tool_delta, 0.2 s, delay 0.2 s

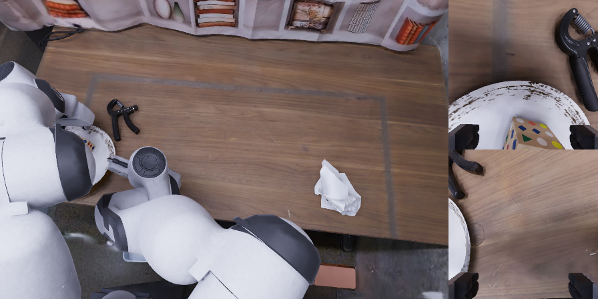R -234 922 250, -27 95 12, 90 30 -33, 77. L -476 943 430, 19 98 -6, 97 -20 -10, 76. Camera 1020, 0 94 35, 100 0 0

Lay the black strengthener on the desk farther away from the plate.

R504538471495498495501 L519550508508503486502
